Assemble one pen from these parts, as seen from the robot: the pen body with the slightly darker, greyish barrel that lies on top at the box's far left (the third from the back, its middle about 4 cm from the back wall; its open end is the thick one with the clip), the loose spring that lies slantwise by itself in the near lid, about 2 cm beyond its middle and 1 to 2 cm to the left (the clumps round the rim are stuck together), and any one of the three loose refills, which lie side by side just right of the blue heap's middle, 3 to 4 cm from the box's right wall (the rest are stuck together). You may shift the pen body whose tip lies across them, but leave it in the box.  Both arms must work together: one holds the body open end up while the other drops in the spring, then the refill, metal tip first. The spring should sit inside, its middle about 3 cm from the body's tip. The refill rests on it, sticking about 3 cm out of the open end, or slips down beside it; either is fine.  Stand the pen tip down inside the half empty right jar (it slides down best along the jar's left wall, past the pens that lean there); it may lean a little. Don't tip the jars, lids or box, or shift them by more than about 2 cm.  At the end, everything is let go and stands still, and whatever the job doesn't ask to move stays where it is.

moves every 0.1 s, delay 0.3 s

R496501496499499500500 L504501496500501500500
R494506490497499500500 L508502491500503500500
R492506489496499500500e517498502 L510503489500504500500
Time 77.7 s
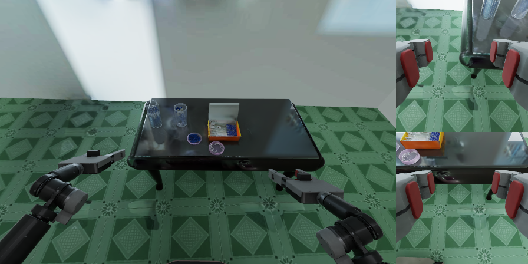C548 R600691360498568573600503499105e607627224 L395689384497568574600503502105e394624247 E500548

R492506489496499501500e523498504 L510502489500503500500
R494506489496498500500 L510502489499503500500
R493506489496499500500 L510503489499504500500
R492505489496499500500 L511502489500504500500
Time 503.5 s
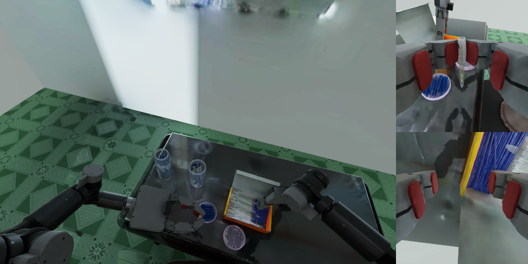C548 R589723333502598518400500509096e605620257 L507690310593537495494501400013e408612270 E500548

Le504506491
Le503506491
Le503506491
Le503506491
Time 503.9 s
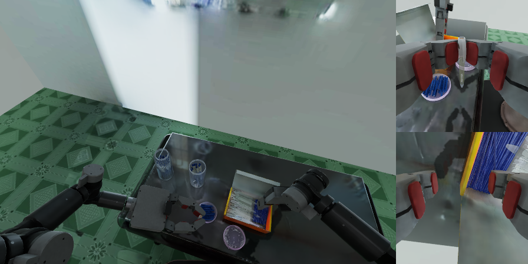C548 R589723334502598518400500509096e605620257 L507690310593537495494500400013e408612271 E500548

Le504506491
Le503506490
R500501500 Le503506490
Le502506491
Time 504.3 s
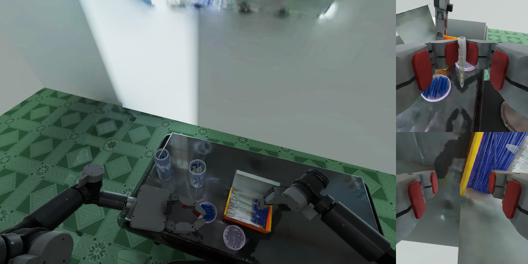C548 R589723334502598518400500509096e605620257 L508690310593537495494501400014e408612271 E500548

Le502506491
Le502506491
Le502506491
Le502506491
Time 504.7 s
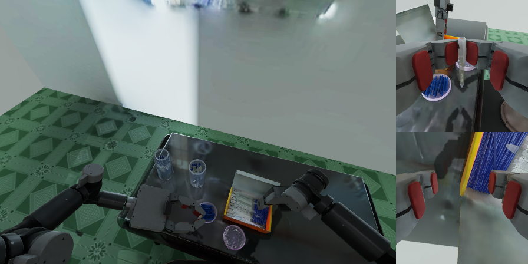C548 R589723334502598518400500509096e605620257 L507690310593537495494501400014e408612271 E500548

Le502506491
R500501500 Le503506491
Le503506491
Le502506491
Le502506491
Le502506491
Le502506491
Le502506491
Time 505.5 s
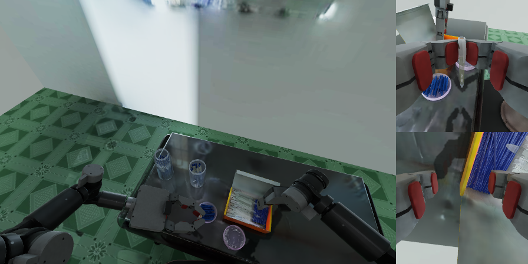C548 R589723334502598518400500509096e605620257 L507690310593537495494501400013e408612270 E500548

Le503506491
R500501500 Le503506491
R499502500 Le502506491
Le502506491
Le502506491
Le502506491
Le503506491
Le503506491
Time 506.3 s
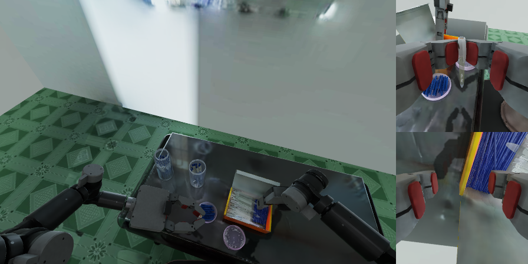C548 R589724334502598519400500509096e605620257 L507690310593537495494501400013e408612270 E500548

Le502506491
Le502506491
Le503506491
Le503506491
R500500499 Le502506491
R501500497 Le502506491
R501500498 Le503506491
R500500497 Le503506491
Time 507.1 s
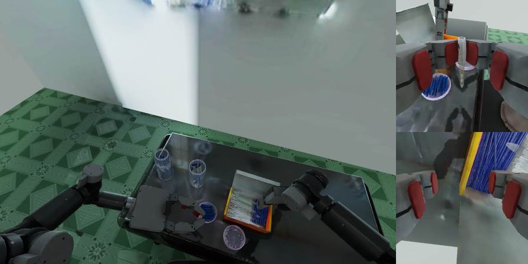C548 R589724334502598519400500509096e605620257 L507690310593537495494500400013e408612270 E500548

R500500497 Le504506491
R501501497 Le504506491
R501500498 Le503506491
R501500498 Le503506491
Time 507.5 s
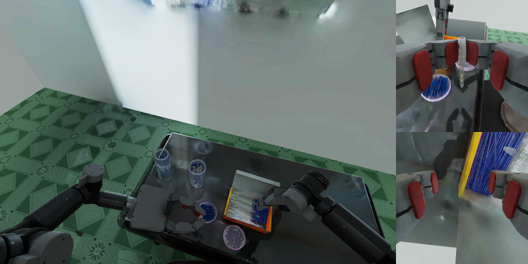C548 R588724332501598518400499509096e605620256 L507690310593537495494501400013e408612271 E500548

R500500498 Le504506491
R500501498 Le504506491
R501501498 Le502506491
R501500498 Le503506491
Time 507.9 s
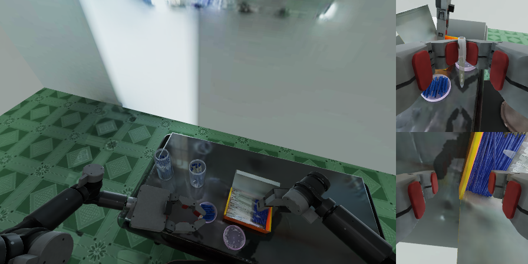C548 R588724332501598518400500509096e605621255 L507690310593537495494501400013e408612271 E500548

R500500498 Le503506491
R500500498 Le504506491
R500500498 Le503506491
R501500498 Le502506491
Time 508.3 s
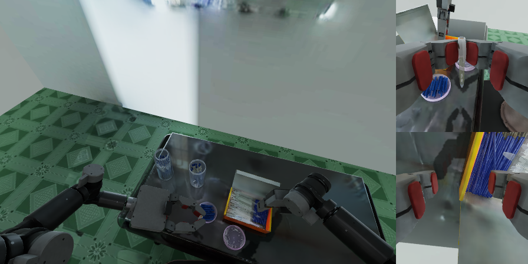C548 R588724331501598518400499509096e605621254 L507690310593537495494500400013e408612270 E500548

R501500497 Le502506491
Le502506491
Le503506491
Le503506491
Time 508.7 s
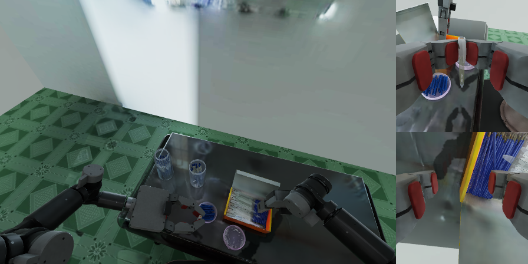C548 R589724330501598518400499509096e605621254 L507691310593538495494500400013e408612270 E500548

Le504506491
Le503506491
Le502506491
Le502506491
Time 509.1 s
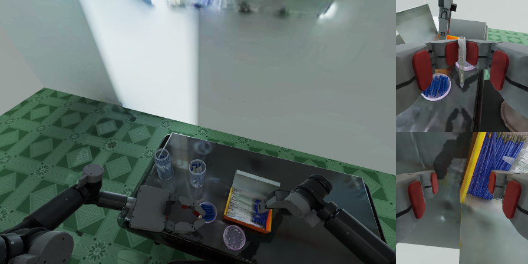C548 R589724330501598518400499509096e606621253 L507691310593538495494500400013e408612270 E500548

R500501499 Le503506491
R500501498 Le503506491
R500500498 Le504506491
R500500498 Le503506491
R500500498 Le503506491
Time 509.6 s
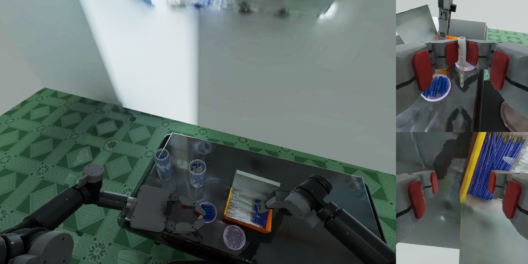C548 R589724329501598519400499510096e606621253 L507690310593537495494500400013e408612271 E500548

R500501498 Le503506491
R500501499 Le504506491
R499500500 Le504506491
Le504506491
